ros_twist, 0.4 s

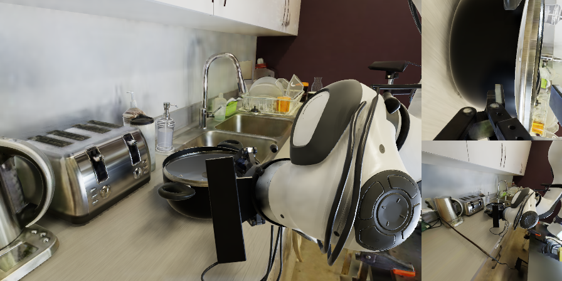R 476 174 133, 61 -69 -39, 25 -30 92, 46. Camera 327 646 396, 38 -87 -33, -92 -40 0

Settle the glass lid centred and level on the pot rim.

twist: {linear: {x: 0.006, y: -0.006, z: -0.011}, angular: {x: -0.17, y: -0.14, z: -0.01}}
gripper: {position: 0.046}
